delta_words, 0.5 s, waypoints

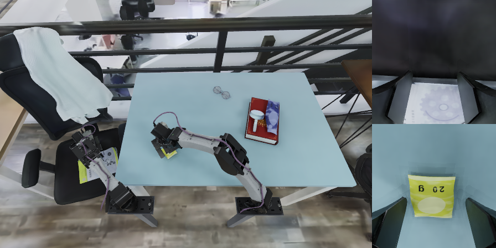R -99 946 459, -25 88 39, 82 -2 57, 86. L -660 1255 602, -18 87 46, 93 -1 37, 66. Camera 974, -1 84 55, 100 1 0

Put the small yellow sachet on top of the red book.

R left 3 down 4 near 2 tipaway 1 tipleft 1 open 1 L right 4 down 9 tipnear 1 ccw 1 tipright 1 close 1
